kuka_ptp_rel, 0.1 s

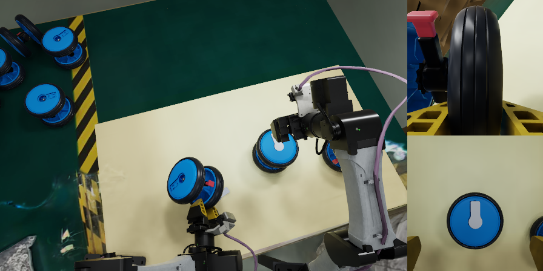R joints 13 110 132 -86 -1 -5, 406 -209 299, 42 12 -90, 31 -95 2, 93. L joints -83 101 50 -21 -79 -24, 200 29 124, 98 7 -18, -9 -68 -73, 33. Camera 109 26 956, 35 2 -93, 5 -100 0

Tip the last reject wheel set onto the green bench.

R: GRIP(94.2)
L: PTP_REL {A1 0.80, A2 -3.51, A3 -0.11, A4 0.38, A5 1.94, A6 -1.70}
L: GRIP(0.0)
